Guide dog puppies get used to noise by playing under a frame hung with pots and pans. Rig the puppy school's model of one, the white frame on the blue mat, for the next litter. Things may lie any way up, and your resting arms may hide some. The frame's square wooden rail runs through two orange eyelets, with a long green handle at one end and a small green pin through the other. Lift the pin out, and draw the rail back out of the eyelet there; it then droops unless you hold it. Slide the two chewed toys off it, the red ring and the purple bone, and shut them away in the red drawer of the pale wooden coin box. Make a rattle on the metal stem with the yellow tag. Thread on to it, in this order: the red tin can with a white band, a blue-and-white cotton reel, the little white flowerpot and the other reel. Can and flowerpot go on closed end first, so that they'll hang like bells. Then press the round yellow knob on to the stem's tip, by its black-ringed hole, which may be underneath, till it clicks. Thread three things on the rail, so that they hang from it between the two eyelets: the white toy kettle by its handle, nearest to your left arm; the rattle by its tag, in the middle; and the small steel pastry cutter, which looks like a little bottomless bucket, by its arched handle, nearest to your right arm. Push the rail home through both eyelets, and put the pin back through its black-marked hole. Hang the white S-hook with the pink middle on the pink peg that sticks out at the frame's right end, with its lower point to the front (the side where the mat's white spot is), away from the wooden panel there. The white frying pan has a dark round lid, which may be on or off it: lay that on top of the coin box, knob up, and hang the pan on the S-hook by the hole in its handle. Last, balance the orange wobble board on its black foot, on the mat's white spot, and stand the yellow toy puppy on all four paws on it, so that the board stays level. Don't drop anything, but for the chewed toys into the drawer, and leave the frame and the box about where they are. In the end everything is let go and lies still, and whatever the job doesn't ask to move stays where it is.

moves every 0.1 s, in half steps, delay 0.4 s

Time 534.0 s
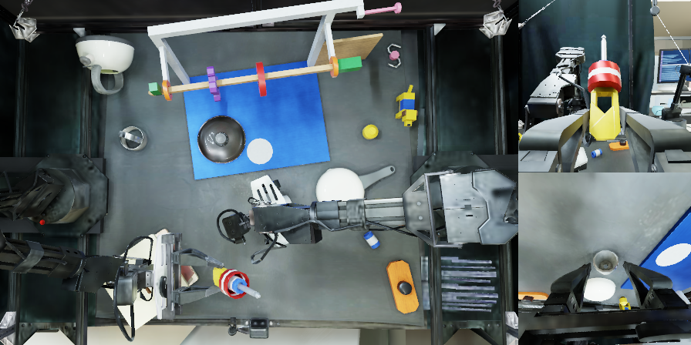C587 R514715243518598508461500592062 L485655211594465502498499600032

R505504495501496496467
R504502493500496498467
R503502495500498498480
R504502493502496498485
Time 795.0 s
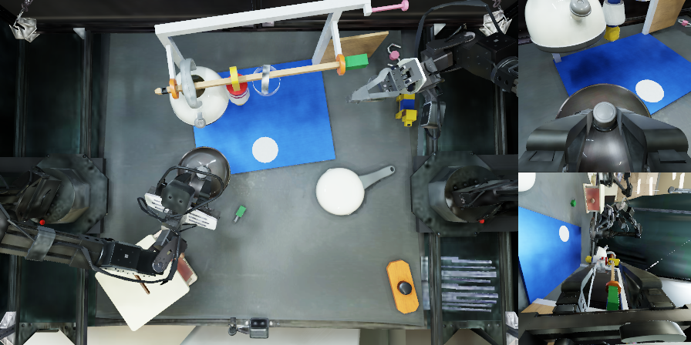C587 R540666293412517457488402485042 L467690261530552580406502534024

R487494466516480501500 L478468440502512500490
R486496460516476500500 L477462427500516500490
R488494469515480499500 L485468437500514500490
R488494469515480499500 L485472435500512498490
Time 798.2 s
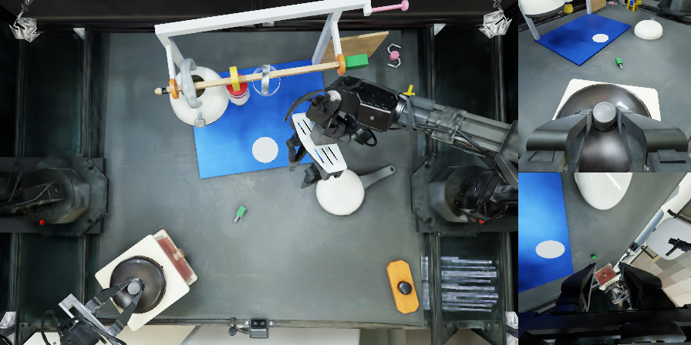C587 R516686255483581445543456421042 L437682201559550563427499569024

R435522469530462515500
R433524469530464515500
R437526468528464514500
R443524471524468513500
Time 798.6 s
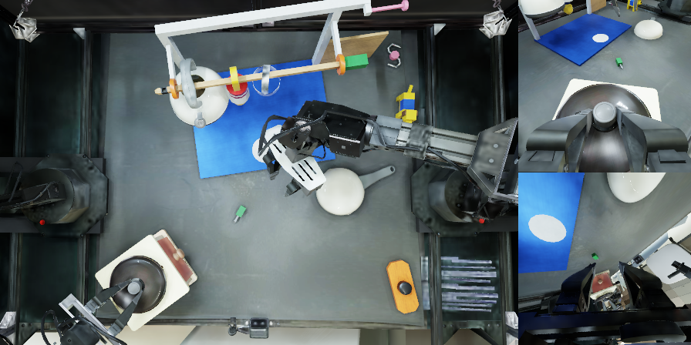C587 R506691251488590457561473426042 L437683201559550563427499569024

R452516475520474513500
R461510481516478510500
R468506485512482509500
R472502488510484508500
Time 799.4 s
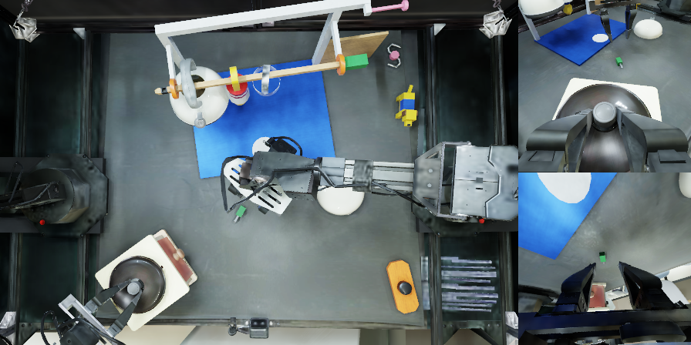C587 R492704243490597476582494443042 L437683201559550563428498569024

R482492490505490505500
R482490490505490507500
R486484491503492507500
R490482492503494505500
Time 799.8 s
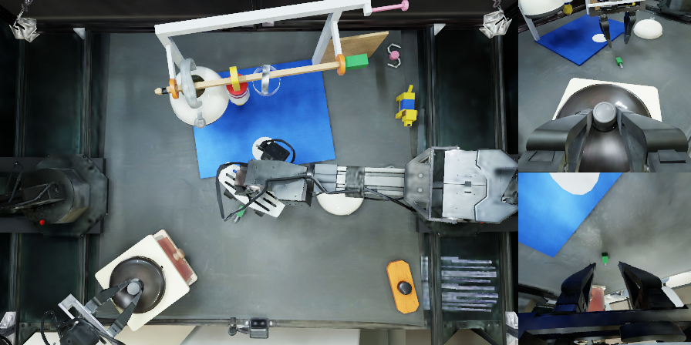C587 R490707242490597480584498446042 L437683201559550563428498569024

R491480494501494506500
R491480494501494506500
R491478494501496506500
R495478497
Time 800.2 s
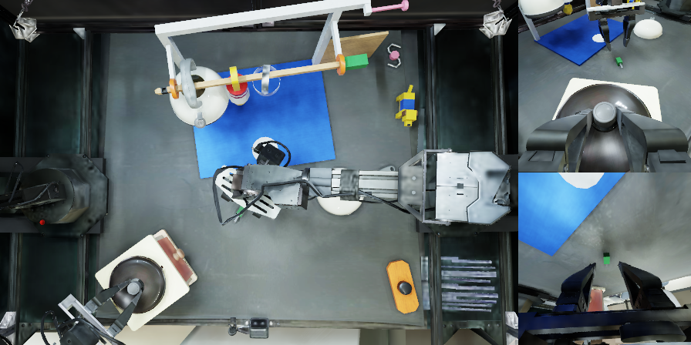C587 R489708242490598481586499448042 L437683201559550563428498569024

R493478494
R495480495
R495480493
R495480493
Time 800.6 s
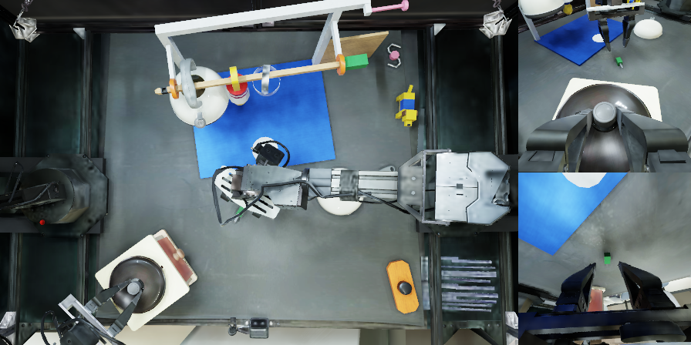C587 R488708242489598482586500449042 L437683201559550563428498569024

R495480495
R495480495
R495480495
R495478495
R497480495
R495480495
R495480495
R495482495
R495480495
R497480497
R495480497
R496486499
R496490499
R496490499
R496490501
R496488501
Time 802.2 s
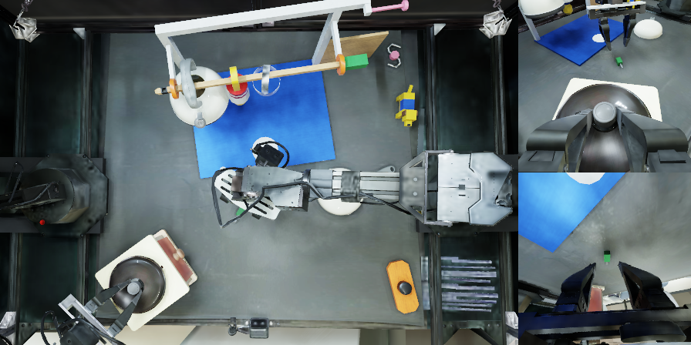C587 R488707241489598481586501450042 L437683201559550563428498569024

R493510492500500500500 L502504502
R492532488 L501508504
R492548482497500497500 L502510502
R494560482 L501512504
R497556487 L503512505
R498546491 L503514505
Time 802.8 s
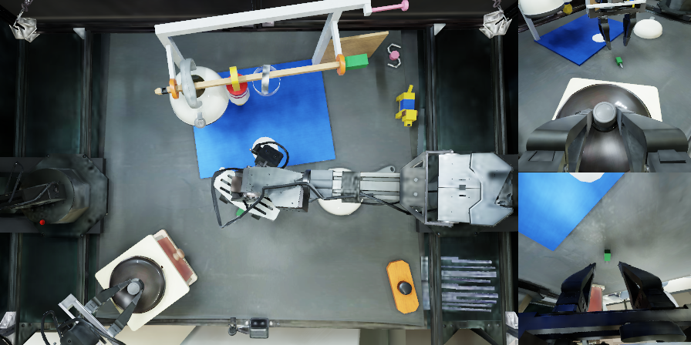C587 R487707240488597482587502450042 L437683201559550563428498569024

R501532496 L503510505
R504522499 L501506504
R506518501 L501504504502498500523
R506518499 L501504504502498500523
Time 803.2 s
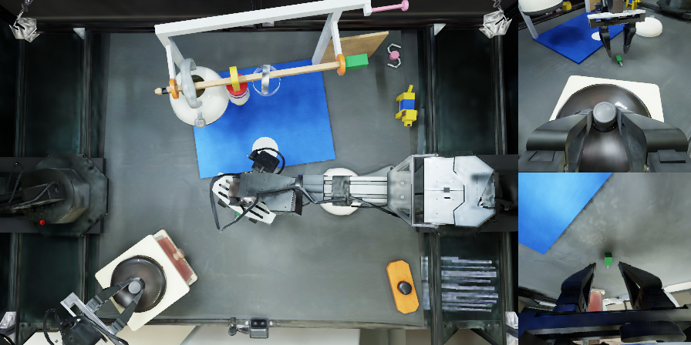C587 R486714238488597481586501450042 L437685201560550563428499570024

R508520502 L502502502502498500516
R506516499
R506516499
R506516501
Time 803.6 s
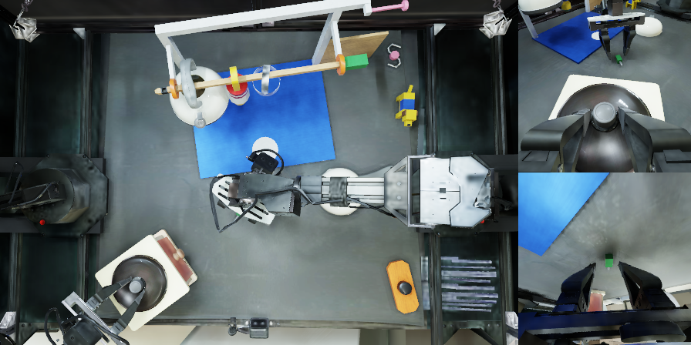C587 R486715238488597481586501450042 L437685201560550563428499570044

R506518499
R506516501 L490482490498498500500
R506518499 L482466480
R506516499 L480458471
R506518499 L481464473494502501500
R506514501 L485468476494502501500
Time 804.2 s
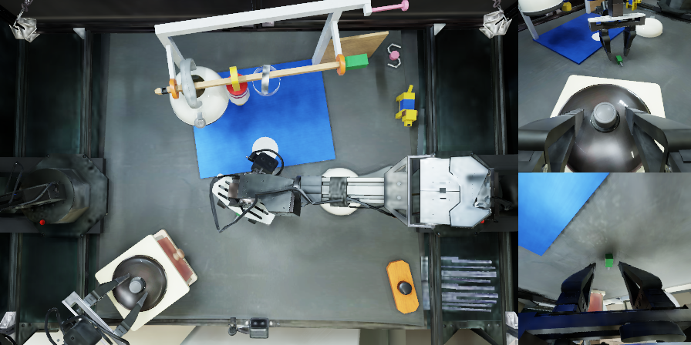C587 R486715238487597481586501450042 L436685201559549564427498569046

R504508501 L486466479494502499500
R504506501 L486468481494502499500
R504506501 L488472481494504499500
R504506501 L489474483494502501500
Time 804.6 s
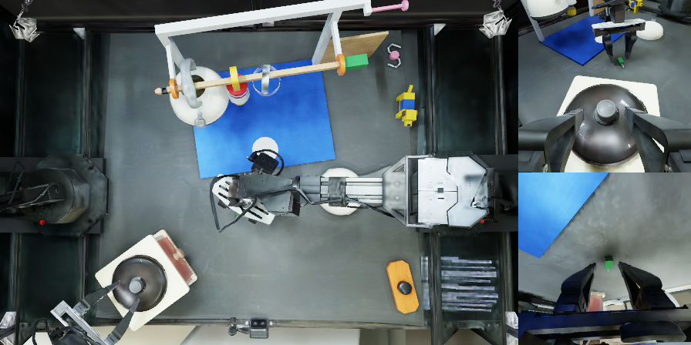C587 R486716238489597481586500450042 L434681198558549565427498568046

R504504501 L491476486
R504506501 L491474484
R502504500 L489474483
L491480486
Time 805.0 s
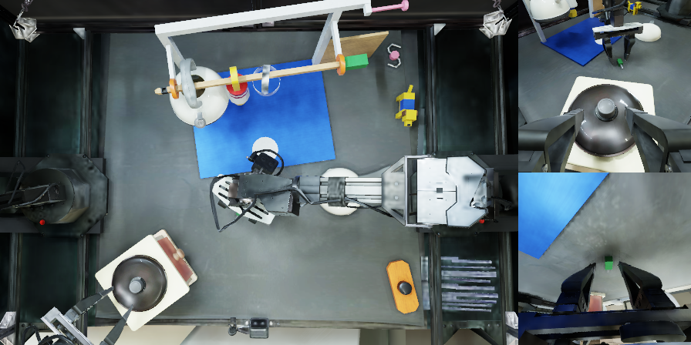C587 R486716238489597480586500450042 L432677196559549564427498568046

R504502501 L494486490
L495488493
L497488493
L497488493
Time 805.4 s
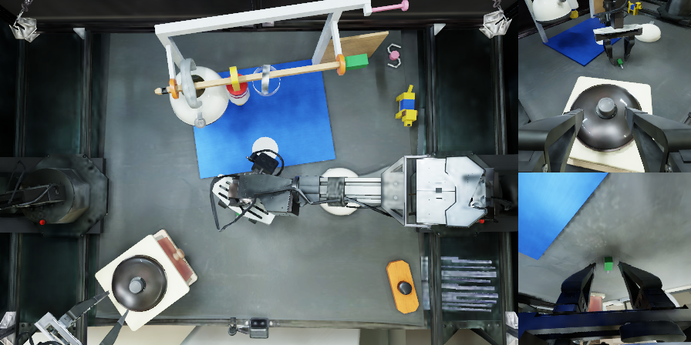C587 R486717238489597480586500450042 L430675195558550564426498568046

L498488491
L498488491
L497490493
L499492496
L499492496
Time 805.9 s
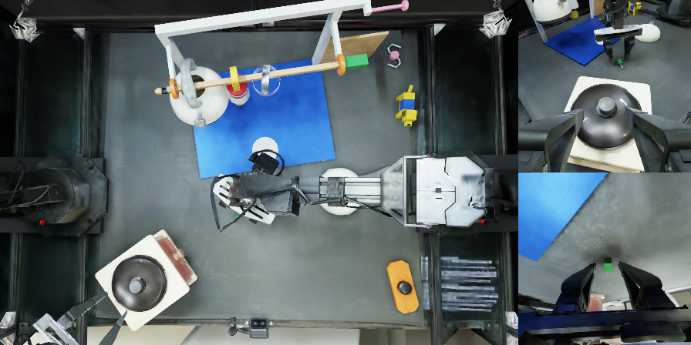C587 R487717238489597480586499450042 L430675195558550564427498568046

L499492496
L497494495
L499494496
L499494496
L499494496
L499494496
L497494495
L499494496
R498496502 L499494496
L499494496
L499494496
L499494496
L499494496
L499494496
L499492494
L499494496
R500504498500502500500 L499494494
R500508500502502498500 L499494496
R500506498 L499494496
R500504498 L499494496
R501504496500502500464 L499494496
R501506496500502500464 L499494496
R501504496500500500478 L499494496
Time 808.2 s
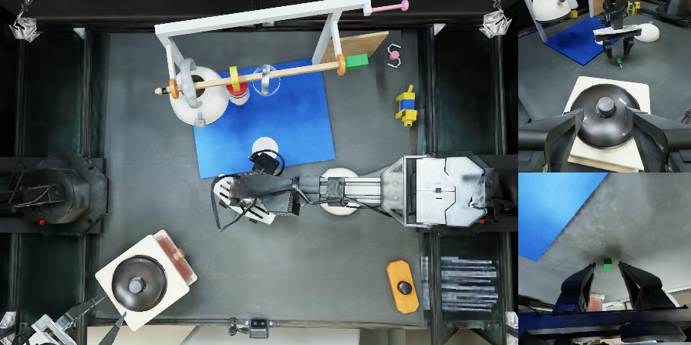C587 R487717238489598481586500449042 L430674194558550564427499568046

R501502496500500498493 L499492496
R501502496500500498493 L499494496
R499502496500500500493 L499496496
R498464502
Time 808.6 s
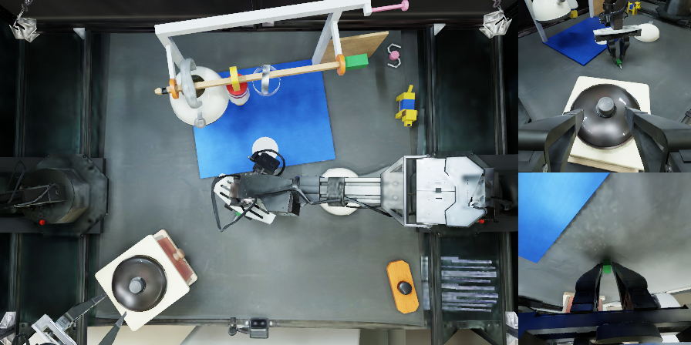C587 R487718238489598481586500449014 L430674194558550564427499568046

R497424505
R492408519513492507490
R489414530526484512490
R489430541534478512490
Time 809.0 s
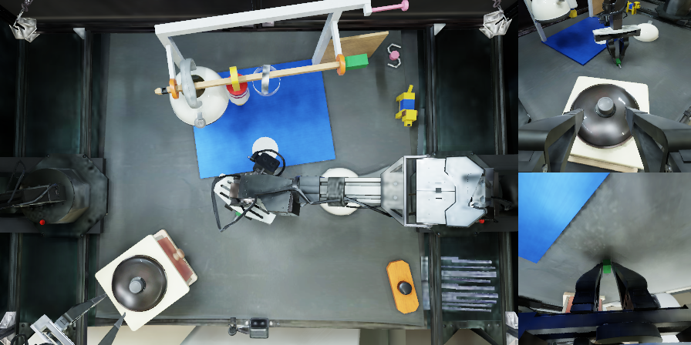C587 R487717238490598481586499449014 L430674194559551563427499568046

R487436542539476510490
R485438542539476509490
R483438541539476509490
R481436541539476509490
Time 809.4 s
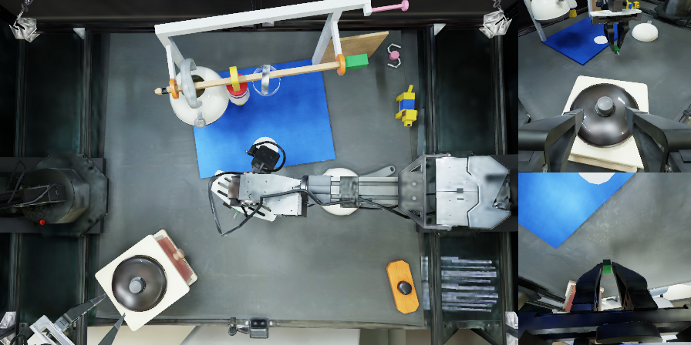C587 R487703244488599492590508457014 L430674194559551563427500568046

R478434542541476509490
R479434538541478509490
R478432536541478509490
R474430533541478509490
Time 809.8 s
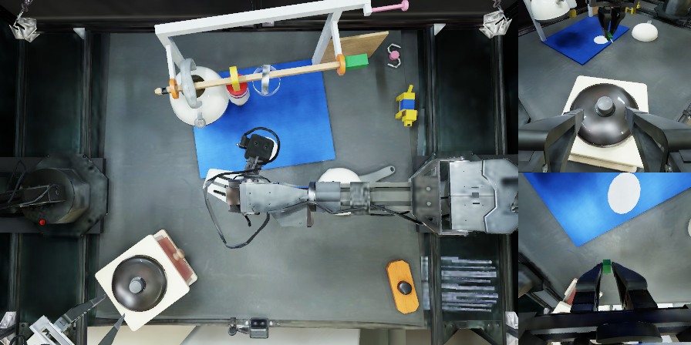C587 R485694252483598513594519473014 L430674194559551563427500569046

R472428535541478507490
R470426532543478507490
R470424532543480507490
R469424530543480507490
